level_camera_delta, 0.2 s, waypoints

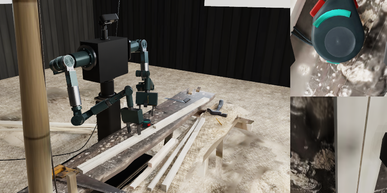R -70 835 1625, 13 99 -12, 76 -17 -63, 78. L 8 798 1826, -4 98 -22, -98 0 20, 80. Camera 870, 0 34 94, 100 0 0

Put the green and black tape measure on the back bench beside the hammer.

R499500500500499500499 L500552495501501500500
